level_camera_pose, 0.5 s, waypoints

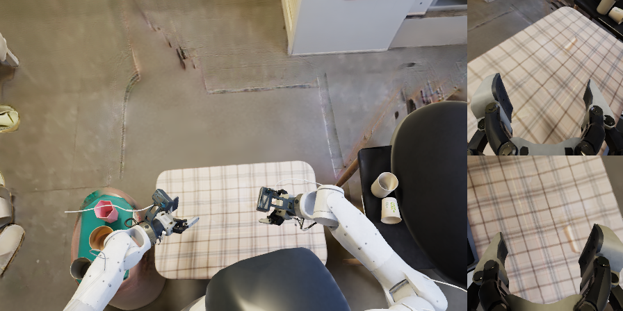R 89 1193 349, -70 69 18, 23 -3 97, 89. L -155 1208 349, 72 35 60, 69 -22 -69, 93. Camera 1375, -1 91 41, 100 1 0
R522798337430569518523497597089 L461802337572535560569478431093

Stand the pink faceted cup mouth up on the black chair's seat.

L413814336537555575592488463094
